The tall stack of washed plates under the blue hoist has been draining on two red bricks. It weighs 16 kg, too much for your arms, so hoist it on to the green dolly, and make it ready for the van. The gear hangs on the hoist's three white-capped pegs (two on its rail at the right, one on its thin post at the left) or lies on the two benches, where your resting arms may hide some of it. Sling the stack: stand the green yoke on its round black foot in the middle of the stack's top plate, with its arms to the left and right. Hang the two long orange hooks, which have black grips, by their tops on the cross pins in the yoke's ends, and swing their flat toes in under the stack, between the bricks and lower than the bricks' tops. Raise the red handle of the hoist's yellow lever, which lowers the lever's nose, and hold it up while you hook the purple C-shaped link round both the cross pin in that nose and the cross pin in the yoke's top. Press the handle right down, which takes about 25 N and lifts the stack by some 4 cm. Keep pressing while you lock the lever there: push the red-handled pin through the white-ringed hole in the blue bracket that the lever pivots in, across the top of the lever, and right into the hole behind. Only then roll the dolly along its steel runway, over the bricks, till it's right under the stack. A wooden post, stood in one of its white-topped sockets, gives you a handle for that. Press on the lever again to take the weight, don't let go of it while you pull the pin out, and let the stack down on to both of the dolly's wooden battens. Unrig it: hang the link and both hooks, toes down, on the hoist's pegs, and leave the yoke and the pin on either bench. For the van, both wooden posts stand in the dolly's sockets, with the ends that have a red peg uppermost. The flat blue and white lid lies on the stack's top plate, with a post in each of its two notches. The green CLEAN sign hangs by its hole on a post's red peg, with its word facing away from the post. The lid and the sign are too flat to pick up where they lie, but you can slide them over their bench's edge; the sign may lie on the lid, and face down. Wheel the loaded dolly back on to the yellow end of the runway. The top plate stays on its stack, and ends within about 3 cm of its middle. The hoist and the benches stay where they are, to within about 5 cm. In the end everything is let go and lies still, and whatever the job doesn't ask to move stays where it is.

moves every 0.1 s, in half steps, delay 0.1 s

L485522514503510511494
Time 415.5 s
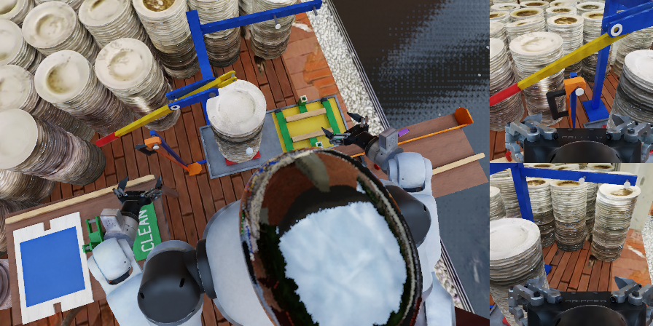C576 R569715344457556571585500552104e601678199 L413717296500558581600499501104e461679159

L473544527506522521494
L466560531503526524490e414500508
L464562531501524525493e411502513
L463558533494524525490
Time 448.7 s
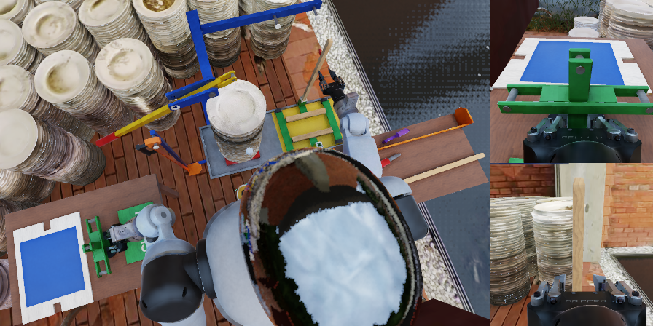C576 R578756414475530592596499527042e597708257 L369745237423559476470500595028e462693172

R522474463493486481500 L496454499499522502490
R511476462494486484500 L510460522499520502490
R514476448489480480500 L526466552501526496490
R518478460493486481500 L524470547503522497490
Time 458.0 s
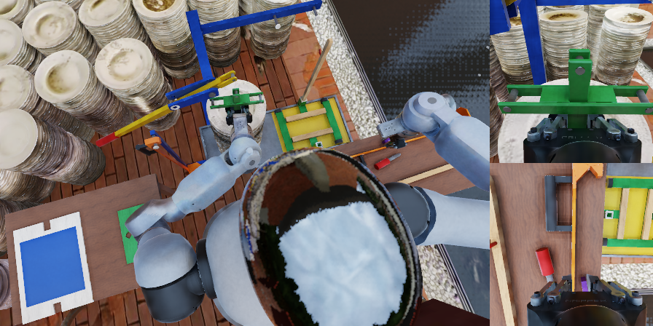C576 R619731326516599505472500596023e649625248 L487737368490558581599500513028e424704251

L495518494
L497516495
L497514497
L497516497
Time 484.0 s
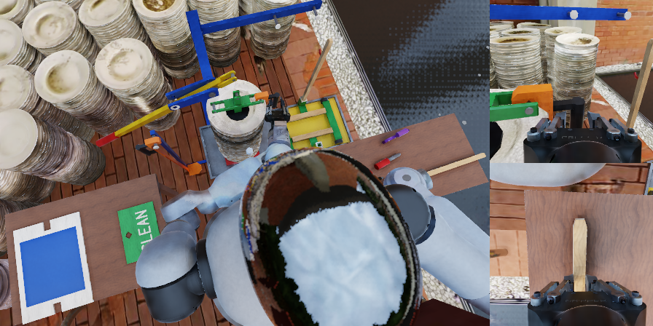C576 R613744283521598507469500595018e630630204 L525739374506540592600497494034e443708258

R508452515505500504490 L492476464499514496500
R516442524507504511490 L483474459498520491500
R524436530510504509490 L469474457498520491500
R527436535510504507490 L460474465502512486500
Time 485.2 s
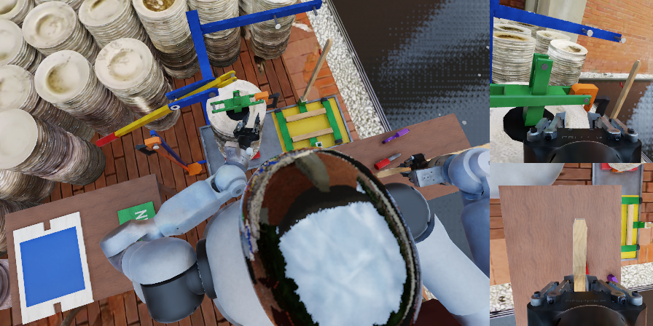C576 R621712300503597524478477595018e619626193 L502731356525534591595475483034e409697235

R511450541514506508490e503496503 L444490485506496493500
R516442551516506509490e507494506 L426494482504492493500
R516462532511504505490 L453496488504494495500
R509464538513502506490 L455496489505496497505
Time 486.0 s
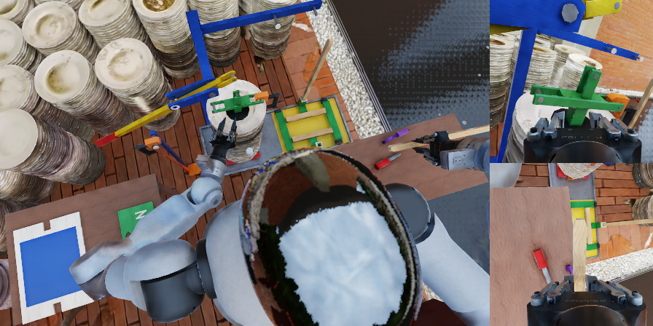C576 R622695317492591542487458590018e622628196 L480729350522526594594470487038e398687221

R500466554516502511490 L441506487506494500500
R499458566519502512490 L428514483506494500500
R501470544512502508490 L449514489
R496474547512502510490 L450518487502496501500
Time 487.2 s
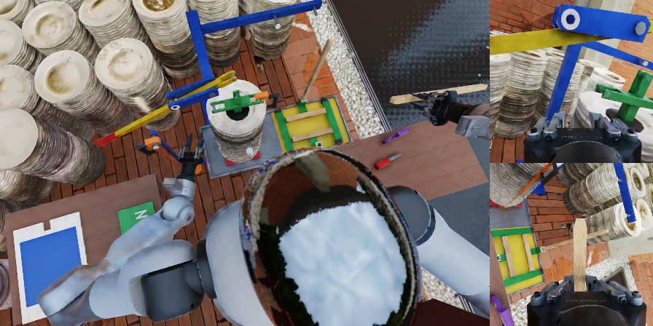C576 R616681348471570565505433574018e633638208 L449737338513519597595469493038e391673206

R484498539511508520490 L448510470501496502505e503482461
R478500546512506522490 L431520459501494504500
R489500530507504512490 L456514474
R489504524504506514490 L457510475500498506500
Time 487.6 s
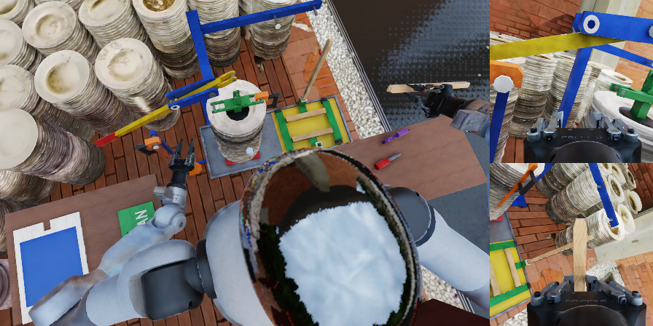C576 R613681355466562571516430570018e634642211 L439739332510518598595470495043e390669201

R486508527506510521490 L447502467502498507500e499474468
R483512530507510525490 L433506457501498511500e501468461
R490508518504506514490 L456506472500498506500
R492510514502508513490 L456502474500498506500
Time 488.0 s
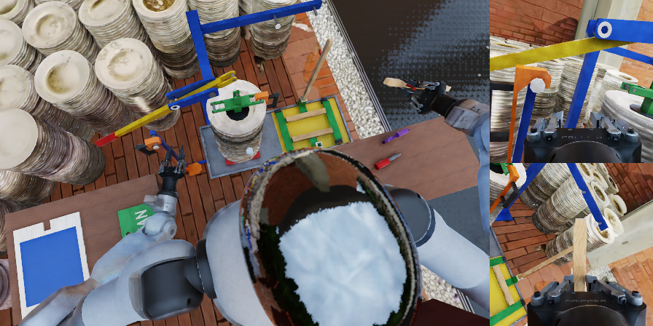C576 R610683360462555575529431566018e634645212 L430739326509517598597474496043e390663196

R487514517503510520490 L445496469503498509500
R482520518503510524490 L430498460502498513500e498466470
R493512510502508513490 L457502475500498508500e510486466
R494514507502510515490 L452500477500496508500
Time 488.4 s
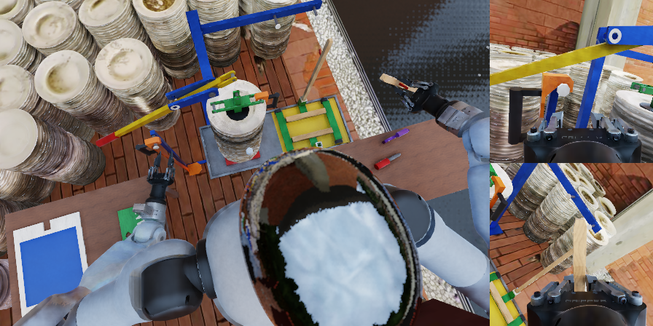C576 R607686363461549578542434563018e633649213 L420738320507516599598480497043e389658193

R489516509503512520490 L442492477503498511500
R483524507501512523490 L427492472502498513500e510478467
R490512505500508515490 L451498481500498508500e520496462
R491516502500508515490 L449498483502494507500
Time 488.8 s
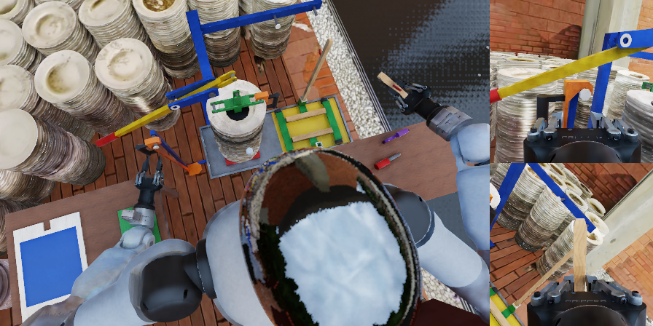C576 R605690364461544581554440559018e632652212 L410737316505515599599486497043e390655188

R489518503501510519490 L436490483505494510500
R485526502499512523490 L423492479502494513500
R491514502500508515490 L448496485502496509500
R488522498499512518490e478532489 L479500494e531520465
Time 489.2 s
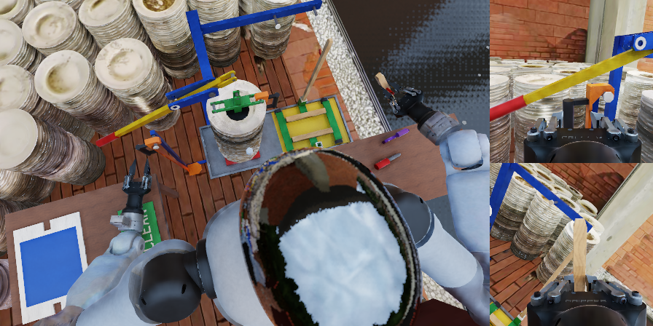C576 R603694365461539583565447555018e629657210 L399735313501513599600493500043e393655183

R484530499498518529490 L494502498e538528463
R475542494497520537490 L490500499
R476540495498520535490 L492498500
R475544493498520535490 L496500499e533522474
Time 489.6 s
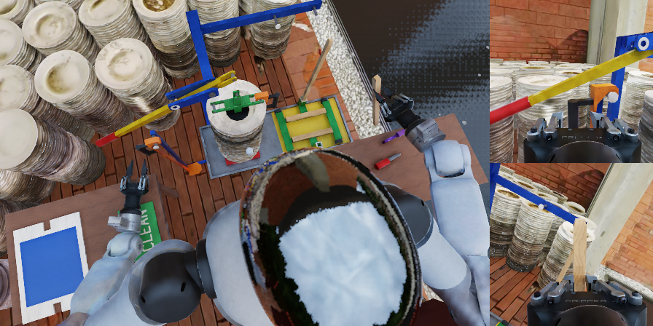C576 R600701364465533588582464545018e622664207 L399734313501512599600493500043e398658178

R475542493498518535490 Le546532466
R476546491498518535490 L492500498
R479546492498520535490 L496498501
R479548492499518531490 Le544530471
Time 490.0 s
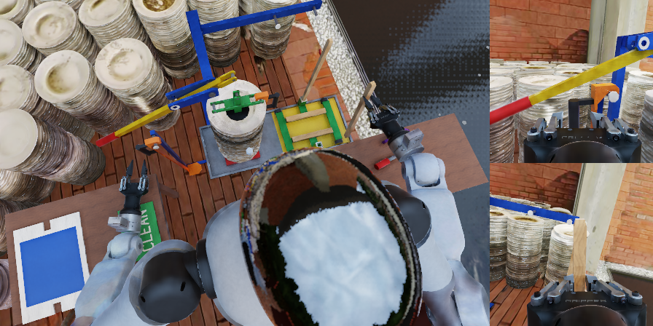C576 R596711362471527592593487534018e614671204 L399735312501512599600493500043e403661175

R483540495501514523490 Le558540465
R489534497503512520490 L495500496
R492526498501506511490
R496522499501502504490e503502503 Le544528480
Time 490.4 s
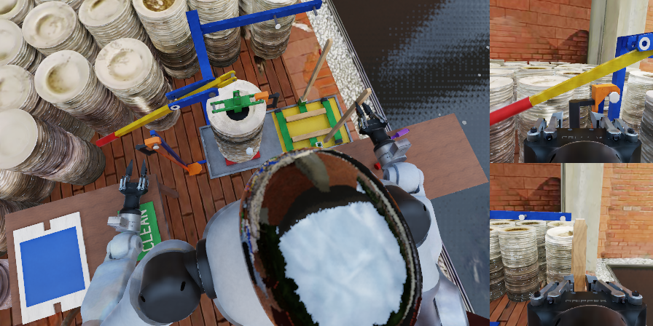C576 R594718361475523594596499526018e607676202 L399734313501512599600493500043e408665172

R499516502e513496506 Le553534476
R498518499499502502490 L494500498
R498514499
R498512501 Le535524488
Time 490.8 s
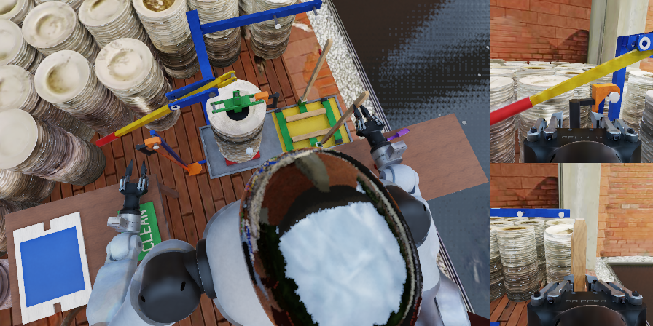C576 R594721360475523594597500525018e608676203 L398735312501512599600493500043e413668170

R499510502e508498507 Le542528485
R498512501501500502490e511496505
R496508499
R498504499
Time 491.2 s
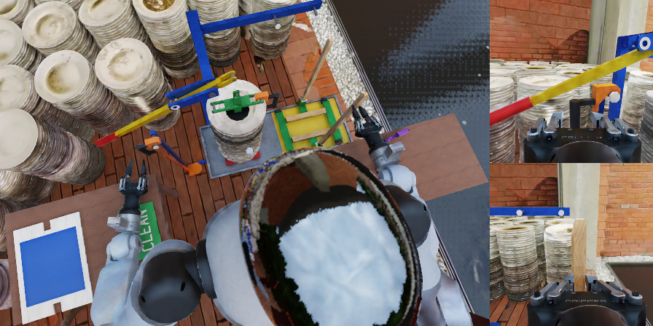C576 R594724361475522594597500525018e609676203 L398735313501512599600493500043e416670169

Le523514494
Le521512494
hold
hold
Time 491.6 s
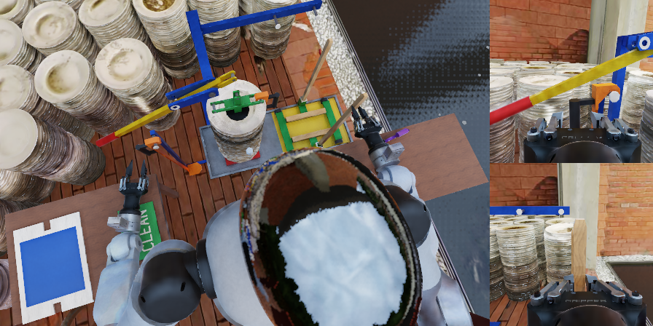C576 R594724361475522594597500525018e609676203 L398735312501512599600493500043e418671168

hold
hold
hold
hold
hold
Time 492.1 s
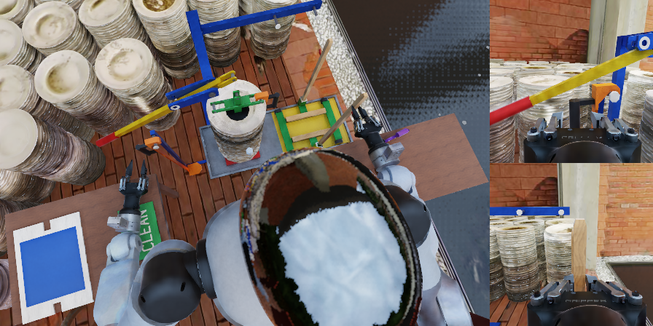C576 R593723361475522594597500525018e609676203 L399735312501512599600493500043e418671168

hold
R499502496
R500504492
R500510492
R502516494
R501516496
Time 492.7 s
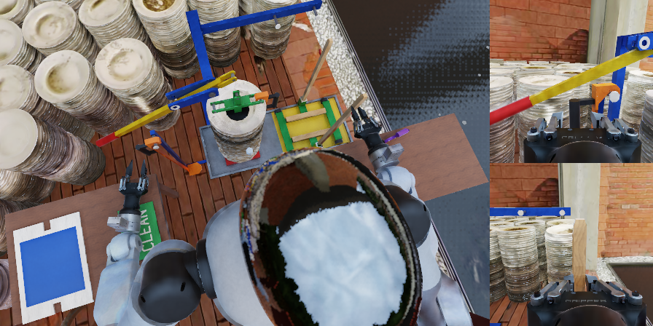C576 R593724360475522594597501526018e609676203 L399735312501512599600493500043e418672168

R502510499e510494503
R502510499e511494503
R502514499
R503518497
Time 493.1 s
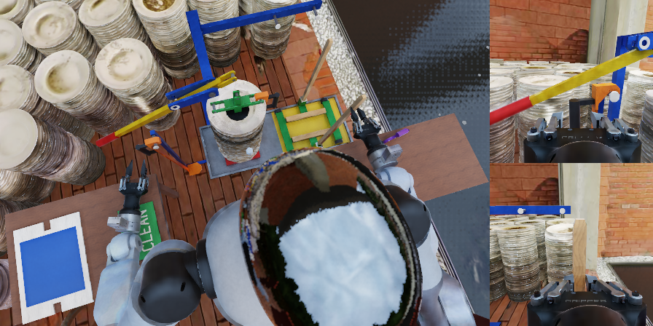C576 R593726360475522594597501526018e610676204 L399735312501512599600493500043e418672168

R502512499
R502512501
R500512500
R500514500
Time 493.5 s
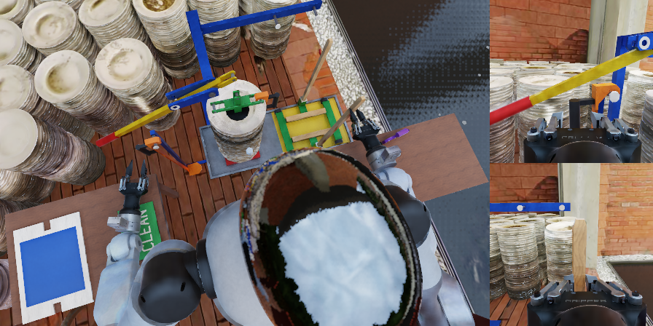C576 R593728360475522594597501526018e610677204 L399735312501512599600493500043e418672168

R502510499
R502510501
R500512500498502499490
R500514500
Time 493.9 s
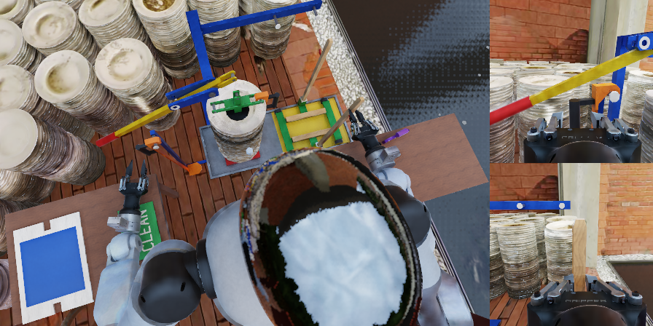C576 R593730360475522594597501525018e610677205 L399735312501512599600493500043e418672168

R500510500e505498504
R502512501
R500514500
R502516501498504499490
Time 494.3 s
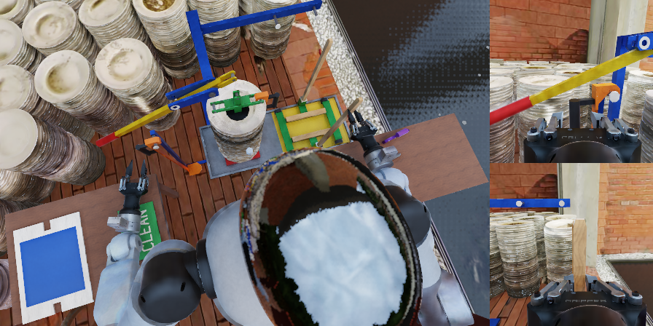C576 R593732360476522594597501525018e610678206 L399735312501512599600493500043e418672168

R500510500
R500510500
R500514500
R501516498
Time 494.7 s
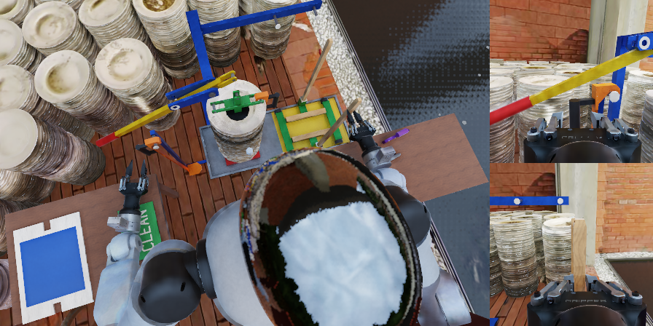C576 R593733361477523595597501524018e609679206 L399735312501512599600493500043e418672168

R501512498
R501512498
R502514499
R502516499e505500506
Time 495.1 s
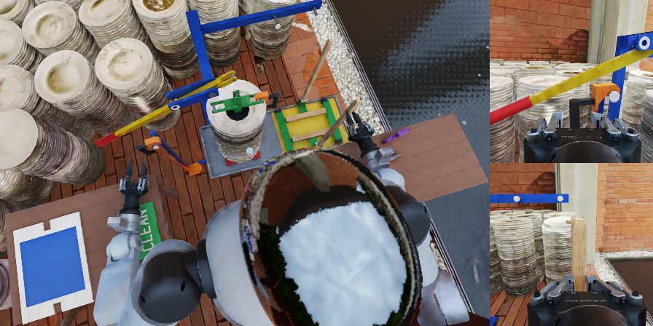C576 R593735361477523595597501523018e609679207 L399735312501512599600493500043e418672168

R501510498
R501510498
R502512499
R502516499
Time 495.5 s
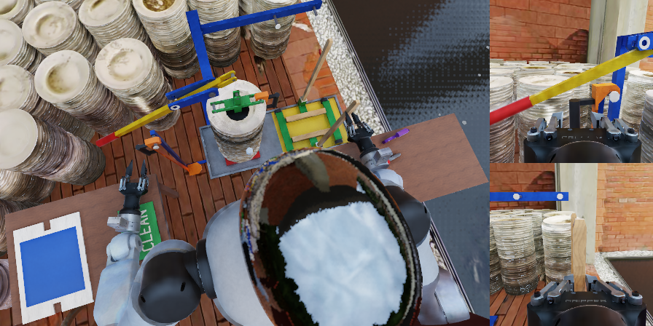C576 R593737361477523595597501523018e610680207 L399735312501512599600493500043e418672168

R501512498
R501512498
R501514498
R501514498
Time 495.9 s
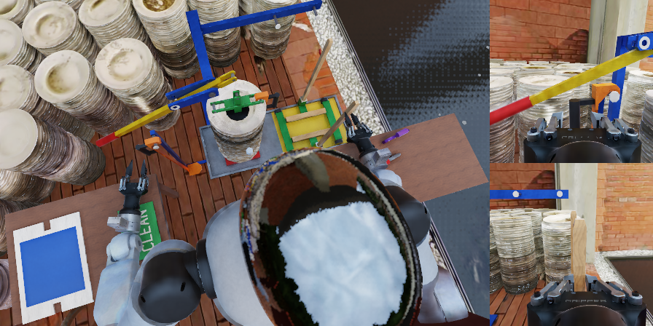C576 R593739361477523595597501523018e609680208 L399735312501512599600493500043e418672168

R501514498
R501516498
R501512498
R501506498
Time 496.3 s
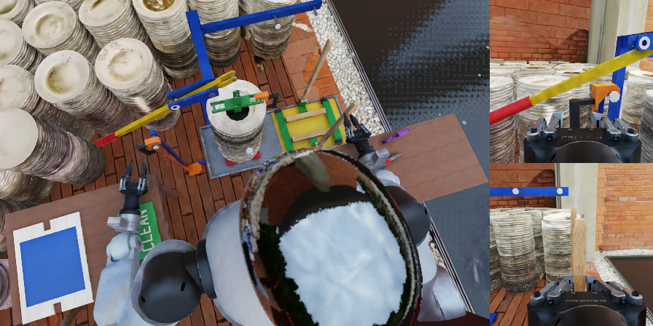C576 R593741361477523595597501523018e609681208 L399735312501512599600493500043e418672168

hold
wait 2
R502502501500500500514 L500508521492500498500
R502502501500500500512 L500518542482502497500
R502502501500500500510 L504504535490504497500
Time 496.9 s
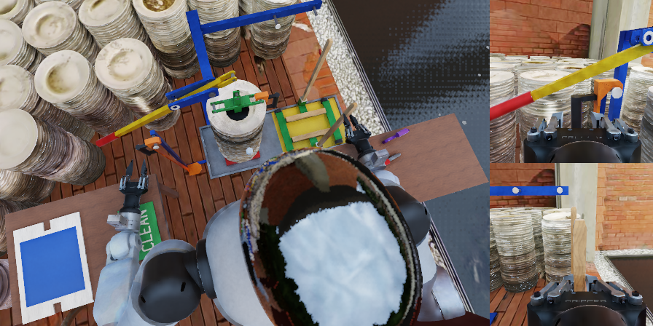C576 R593741361477523595597501523027e609682208 L398738316501519598600491501043e417672170

R500500500 L505500531494504498500
L504514528488502498500
L500508534490502499500
L506500523e495508511
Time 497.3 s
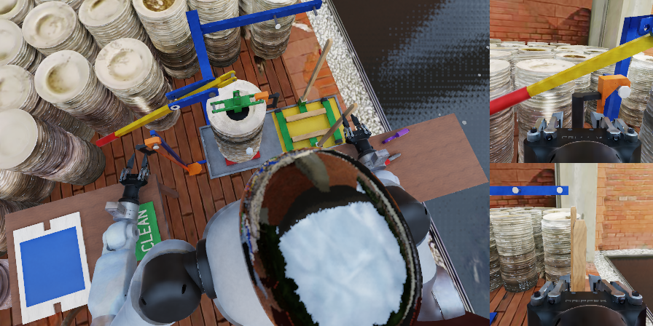C576 R593742361477523595597501523029e609682209 L398740321503526597600491500043e413672173

L505502518496502499500
L504506516494502500500
L503502518
L506500516496502499500
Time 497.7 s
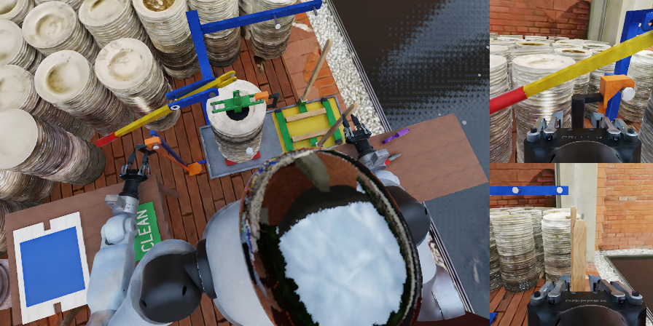C576 R593742361477523595597501523029e609682209 L398740325504528596600491499043e411674175

L504504514
L502500515498500501500
L502502513496500501500
L505500510
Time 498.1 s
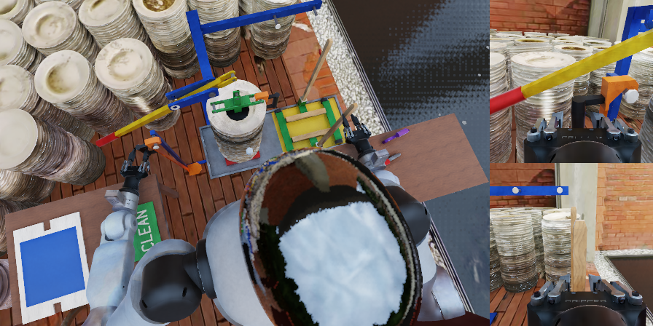C576 R593742361477523595597501523029e609682209 L398742327504532595600490500043e410674177

L506498508500502500460
L505500504500502500460
L502500501500502500468
L502500501498500499480
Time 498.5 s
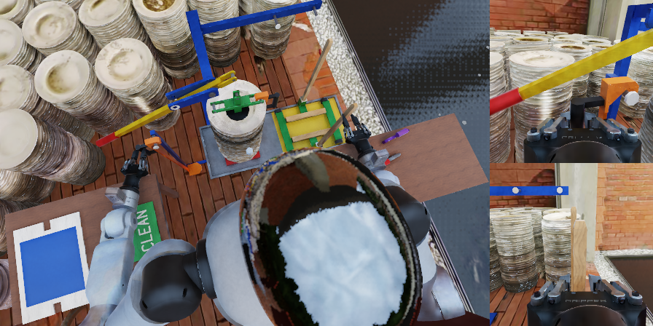C576 R593741361477523595597501523029e609682209 L399741328504532595600490499021e410674178

L502500501498500499480
L502500499500500500480
L501500498
hold
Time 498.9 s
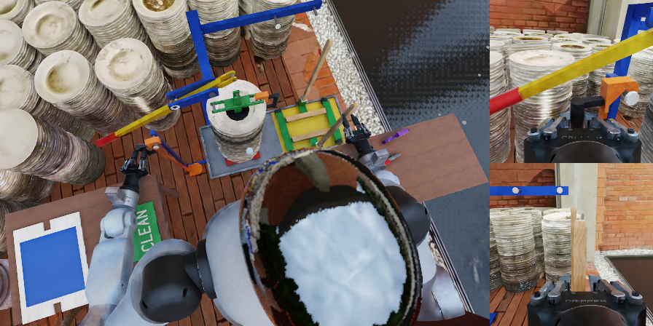C576 R593741361477523595597501523029e609681208 L399741328504532595600490499021e409674178

hold
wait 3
R507480477501500498505 L502488501
R511460455501500498505 L502476501
R512460453 L501470502
